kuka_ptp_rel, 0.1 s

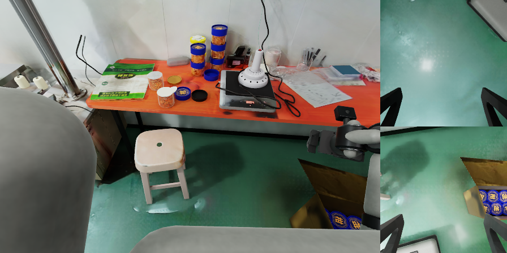R joints 16 16 30 -139 42 89 20, 450 -353 161, 56 -16 -81, -26 -97 1, 89. L joints -42 106 -67 -118 25 31 -38, 284 456 161, 0 0 -100, -77 -64 0, 89. Torso joints 649. Base. Camera 67 57 644, 70 3 -72, 3 -100 -2

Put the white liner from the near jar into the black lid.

L: GRIP(89.2)
SET_base({forward 4.2, left -3.2, turn_left 0.00})
